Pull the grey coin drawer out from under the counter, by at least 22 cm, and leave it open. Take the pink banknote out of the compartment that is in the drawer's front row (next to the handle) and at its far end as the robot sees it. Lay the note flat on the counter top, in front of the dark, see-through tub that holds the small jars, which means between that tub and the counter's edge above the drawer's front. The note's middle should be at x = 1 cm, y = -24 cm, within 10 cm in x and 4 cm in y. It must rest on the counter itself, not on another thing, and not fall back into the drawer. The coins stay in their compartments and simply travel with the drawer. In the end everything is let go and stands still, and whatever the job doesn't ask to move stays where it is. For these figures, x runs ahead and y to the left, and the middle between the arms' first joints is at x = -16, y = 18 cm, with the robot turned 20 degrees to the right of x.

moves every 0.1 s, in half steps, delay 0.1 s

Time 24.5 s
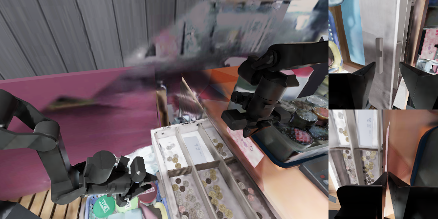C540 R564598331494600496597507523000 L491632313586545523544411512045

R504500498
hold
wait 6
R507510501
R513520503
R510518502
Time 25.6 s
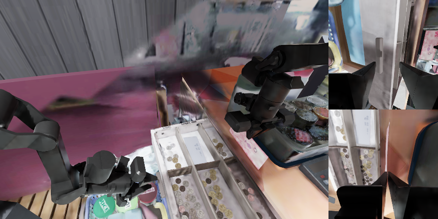C540 R566599331494600496597506523000 L491632313586545523544411512045

R503510501
R499508498
R502512499502500490514
R504514498504500482512
R509518500507500474522
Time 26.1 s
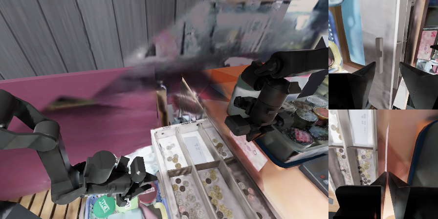C540 R566602331496600497597505524002 L491632313586545523544411512045

R512520501506500472508
R517516503505500475513
R521514505504500478500
R523510506503500485506
R527508504503500487500
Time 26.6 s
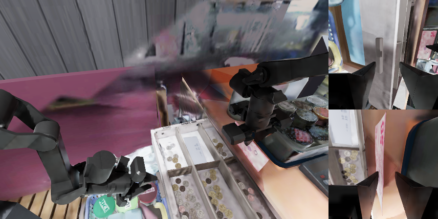C540 R571606332519598502595481524030 L491632313586545523544411512045

R527504504503500492500
R528500506502500495500
R517500503
R504490500
R496482500
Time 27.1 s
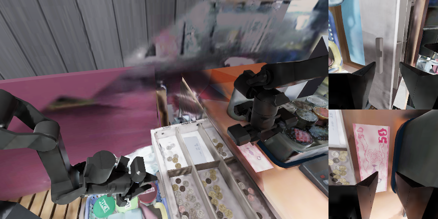C540 R576606333524597504594476524031 L491632313586545523544411512045

R493474499500500500514
R489472497499500503514
R487472493498500505505
R487474496
R487472497500500504500
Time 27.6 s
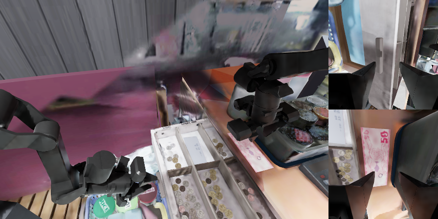C540 R574600333522598503594478525044 L491632313586545523544411512045

R487472497498500505500
R489478497
R494490496
hold
hold
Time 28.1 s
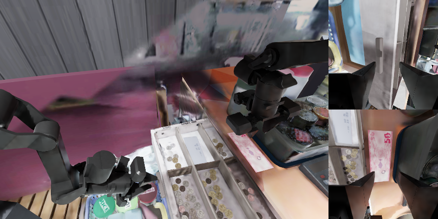C540 R572596332519598502595481525044 L491632313586545523544411512045

hold
hold
hold
hold
hold
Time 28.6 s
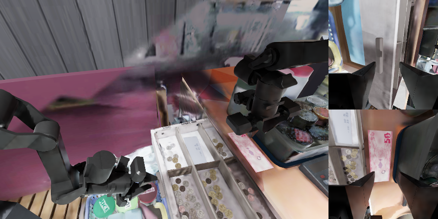C540 R572596332519598502595481525044 L491632313586545523544411512045

hold
hold
hold
hold
hold
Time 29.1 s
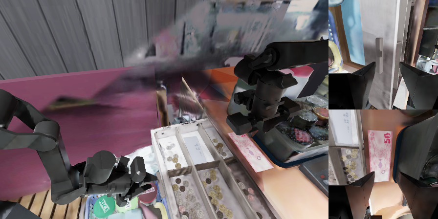C540 R572596332519598502595481525044 L491632313586545523544411512045

hold
hold
hold
hold
hold
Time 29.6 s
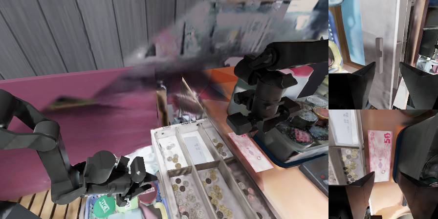C540 R572596332519598502595481525044 L491632313586545523544411512045

done
